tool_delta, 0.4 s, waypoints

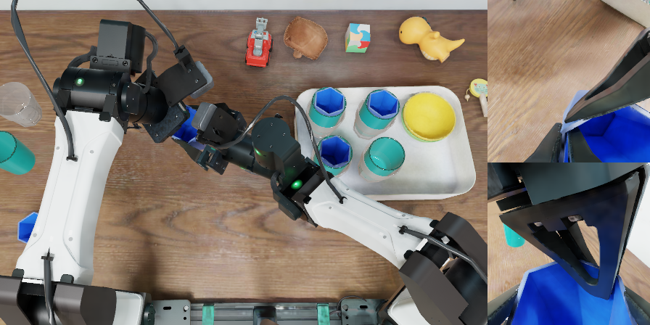R -94 653 289, -88 15 45, 43 -16 89, 60. L -104 648 314, 37 87 33, 58 6 -81, 6. Camera 906, 1 95 32, 100 -1 0

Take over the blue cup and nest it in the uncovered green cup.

R501500500500500501490 L500500500500500500517
